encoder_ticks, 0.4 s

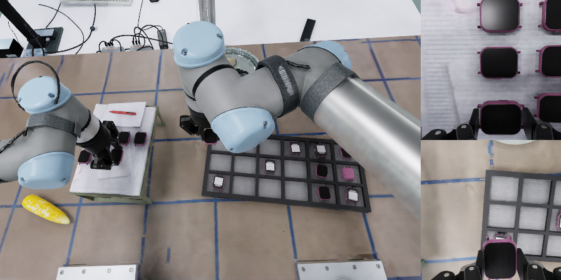R joints 117 -80 92 -102 -91 29, 441 -4 258, 0 -1 -100, -3 -100 1, 38. L joints -83 -84 -121 -65 90 -79, 427 286 177, -1 0 -100, 100 -8 -1, 51. Camera 178 -25 813, 41 4 -91, -2 -100 -5
3379,1136,3090,886,1017,2380,38,1104,1089,675,1312,3071,1154,51

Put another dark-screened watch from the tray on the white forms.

3379,1136,3090,886,1017,2380,19,1105,1082,664,1332,3071,1149,19
